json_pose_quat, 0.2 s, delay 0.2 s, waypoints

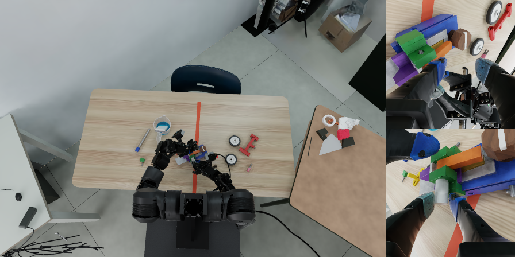R 237 0 61, 55 69 -48, 32 -70 -64, 17. L 295 1 104, 14 -66 -74, 19 -71 67, 36. Camera -41 -6 1324, 35 1 -94, 2 -100 -1
{"right": {"position": [0.237, 0.000, 0.061], "rotation": [0.386, -0.859, -0.039, -0.335], "gripper": 0.017}, "left": {"position": [0.295, 0.001, 0.104], "rotation": [0.361, 0.925, 0.115, 0.030], "gripper": 0.036}}

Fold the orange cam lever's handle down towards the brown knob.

{"right": {"position": [0.233, -0.005, 0.065], "rotation": [0.387, -0.858, -0.042, -0.334], "gripper": 0.030}, "left": {"position": [0.294, 0.001, 0.104], "rotation": [0.358, 0.925, 0.121, 0.032], "gripper": 0.037}}
